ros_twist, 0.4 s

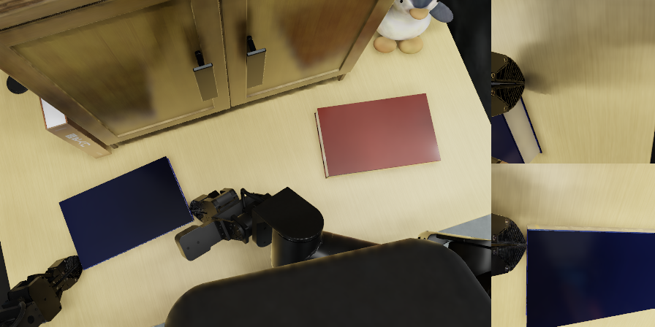R 252 96 19, 29 46 -84, 92 10 37, 0. L 217 380 21, 41 -36 -84, 91 10 40, 0. Camera 147 16 969, 17 -5 -98, -30 -95 0

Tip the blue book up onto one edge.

right_twist: {linear: {x: -0.014, y: -0.028, z: 0.063}, angular: {x: -0.04, y: 0.23, z: -0.01}}
right_gripper: {position: 0.000}
left_twist: {linear: {x: -0.015, y: -0.024, z: 0.065}, angular: {x: -0.02, y: 0.24, z: 0.02}}
left_gripper: {position: 0.000}
